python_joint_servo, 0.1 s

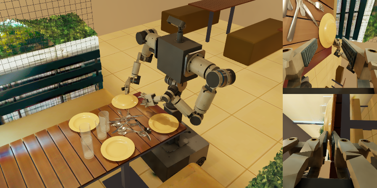R joints 90 -65 37 38 4 78 -76, 278 -325 4, 58 81 11, 6 9 -99, 7. L joints -101 -97 145 -116 -29 74 -69, 334 -5 149, 7 -84 -53, 5 -53 85, 48. Camera 1206 1304 1285, -46 -69 -56, -83 56 0
right.servo_j([1.565, -1.126, 0.638, 0.670, 0.063, 1.366, -1.331])
right.gripper.move(0.007)
left.servo_j([-1.765, -1.696, 2.534, -2.028, -0.507, 1.299, -1.207])
left.gripper.move(0.048)

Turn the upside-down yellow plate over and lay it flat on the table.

right.servo_j([1.564, -1.123, 0.640, 0.673, 0.063, 1.367, -1.329])
right.gripper.move(0.000)
left.gripper.move(0.050)
